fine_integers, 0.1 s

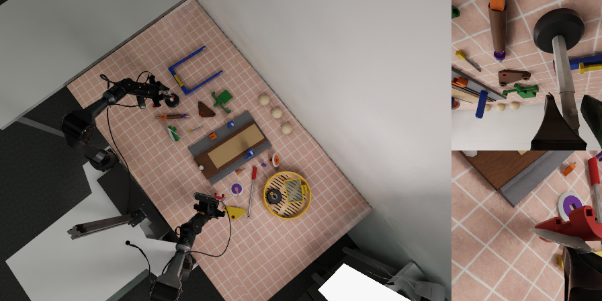R 283 -187 80, 58 5 -81, 57 -74 36, 2. L 417 344 114, 57 -29 -77, 44 90 -1, 32. Camera 341 -178 1400, 9 11 -99, 78 -63 0
28335,-18676,8031,26335,10486,8793,236,41658,34429,11438,5453,23947,-2110,3227

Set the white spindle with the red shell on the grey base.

28318,-18672,8018,26337,10484,8793,0,41660,34425,11438,5454,23947,-2110,2834
